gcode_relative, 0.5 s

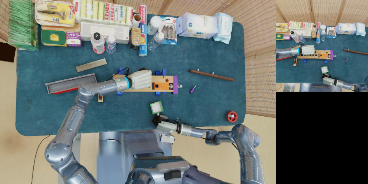R 249 -64 14, 48 12 -87, -24 97 0, 13, tips -15 99 109, -35 112 138, -40 78 98, -55 78 85, -68 79 71. L 451 79 158, 22 -9 -97, -1 -100 9, 0, tips -9 101 103, 11 107 141, 17 79 86, 33 80 75, 51 81 70. Camera 352 246 948, 4 -20 -98, -1 -98 20

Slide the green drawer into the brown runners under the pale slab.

T1 G91 G1 X-0.5 Y-0.2 Z31.3 A0.0 B0.0 C0.0 S0.0
T2 G91 G1 X0.2 Y0.2 Z-0.6
